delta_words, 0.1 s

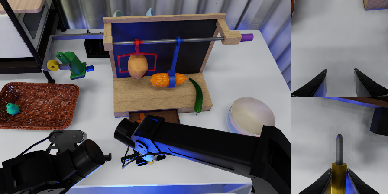R 32 662 196, 7 99 11, 96 -9 26, 15. L -160 573 193, 0 79 61, 100 -1 1, 29. Camera 699, 2 84 55, 100 -3 0

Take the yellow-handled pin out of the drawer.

R down 18 away 3 tipaway 1 close 15 L open 1
